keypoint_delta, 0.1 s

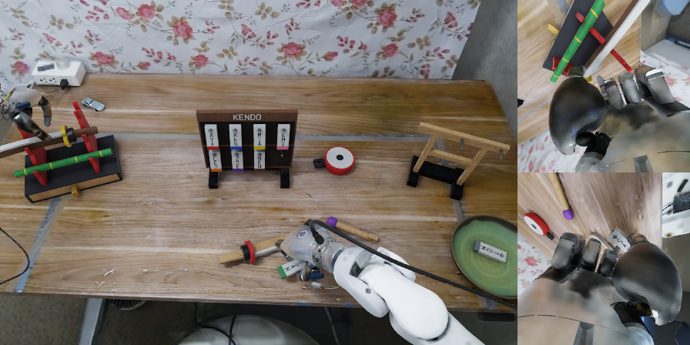R 79 827 328, -20 98 -5, 39 3 -92, 24, tips 32 -142 244, 31 -176 244, 29 -143 144, 51 -138 138, 63 -148 117. L -502 705 614, -5 100 -2, -31 0 95, 33, tips -44 148 230, -43 192 230, -14 157 133, 6 160 130, 24 168 117. Camera 877, 0 82 57, 100 0 0

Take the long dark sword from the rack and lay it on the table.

R486484510523502509514505543t500500500i500500500l500500500 L500500500501500496499500504t500500500i500499500
